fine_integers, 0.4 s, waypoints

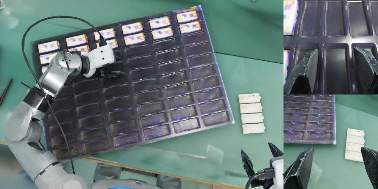R 190 -262 168, 75 32 -58, 41 -91 3, 61. L 360 122 47, 31 -73 -61, -92 -40 0, 43. Camera 162 12 777, 17 3 -98, 20 -98 0
19018,-26168,16829,-25879,-5826,-13506,6092,36022,12212,4740,20464,-13404,10091,4333

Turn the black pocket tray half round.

22756,-21780,14523,-25408,-6667,-13718,6044,37222,13544,4555,23566,-9660,11517,2629
